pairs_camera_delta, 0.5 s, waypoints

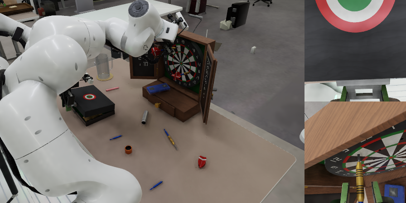R 73 -240 1080, 34 16 92, 45 83 -32, 28. L -391 23 1097, -12 86 49, 62 46 -64, 41. Camera 720, 0 -82 -58

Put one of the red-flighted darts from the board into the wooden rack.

R: position x=+0 y=+2 z=+9 rotation rx=-0.1 ry=-0.2 rz=+0.2 grip=-28 | L: position x=+30 y=-70 z=-17 rotation rx=-4.4 ry=-3.3 rz=+4.8 grip=-40
